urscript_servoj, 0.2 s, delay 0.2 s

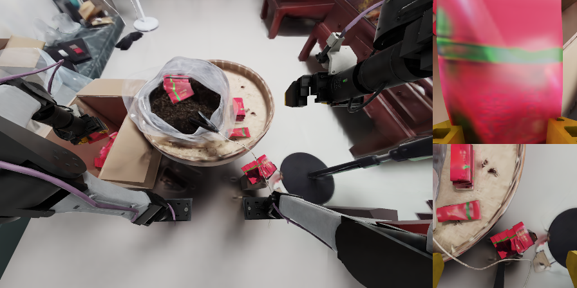R joints -12 78 97 -83 -7 -12, 279 -248 728, 45 2 -89, 3 -100 -1, 94. L joints 45 105 85 -57 0 6, 278 486 541, 15 16 -98, 63 -78 -3, 52. Camera 33 12 990, 41 -2 -91, -2 -100 1
servoj([-0.2052, 1.3562, 1.6908, -1.4456, -0.1145, -0.2008]) # right
rq_move(0) # right
servoj([0.7776, 1.8303, 1.4853, -0.9996, -0.0081, 0.1023]) # left
rq_move(116) # left

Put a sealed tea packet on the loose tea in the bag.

servoj([0.4419, 1.6265, 1.4664, -1.1201, 0.0310, 0.0575]) # left
rq_move(128) # left
